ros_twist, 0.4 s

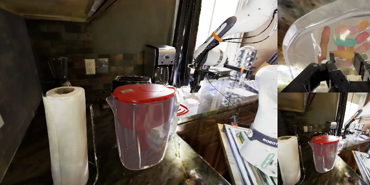R 293 -344 53, 17 6 -98, -26 96 1, 36. Camera 328 607 399, 33 -87 -36, -93 -37 3

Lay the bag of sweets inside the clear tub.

twist: {linear: {x: 0.000, y: 0.000, z: -0.008}, angular: {x: 0.00, y: 0.00, z: 0.00}}
gripper: {position: 0.000}
